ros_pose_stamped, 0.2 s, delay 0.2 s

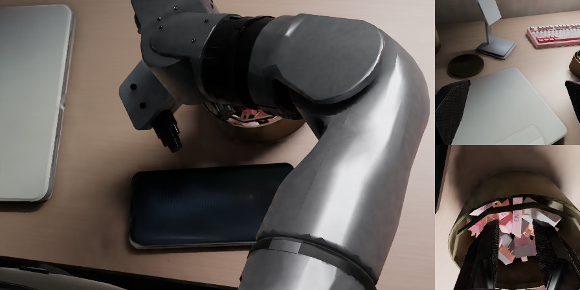R 281 -29 35, 8 -7 -99, 81 59 2, 27. L 169 279 190, 90 -36 -26, -36 -93 3, 82. Camera 20 -212 708, 28 27 -92, 17 -96 -23
right_pose: {position: {x: 0.2813, y: -0.0288, z: 0.0352}, orientation: {x: 0.453, y: 0.890, z: -0.013, w: 0.052}}
right_gripper: {position: 0.0274}
left_pose: {position: {x: 0.1688, y: 0.2793, z: 0.1896}, orientation: {x: 0.781, y: -0.137, z: 0.597, w: 0.125}}
left_gripper: {position: 0.0822}

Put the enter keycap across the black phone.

right_pose: {position: {x: 0.2812, y: -0.0290, z: 0.0349}, orientation: {x: 0.453, y: 0.890, z: -0.013, w: 0.052}}
right_gripper: {position: 0.0000}
left_pose: {position: {x: 0.1688, y: 0.2792, z: 0.1897}, orientation: {x: 0.781, y: -0.137, z: 0.597, w: 0.125}}
